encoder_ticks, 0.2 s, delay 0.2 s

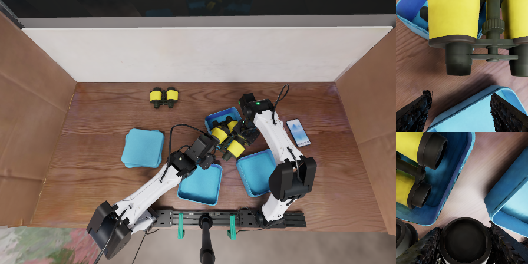R joints 12 111 97 -80 -7 52, 337 -161 136, -11 8 -99, -65 -76 1, 48. L joints -45 83 59 -33 0 -2, 275 -3 148, 42 -37 -83, -66 -75 0, 58. Camera 65 28 898, 38 1 -93, 0 -100 -1
2188,3316,3152,1135,1970,2642,48,1541,2993,2721,1676,2050,2020,58

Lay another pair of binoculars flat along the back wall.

2188,3316,3152,1134,1970,2642,5,1552,3027,2726,1705,2062,2027,58
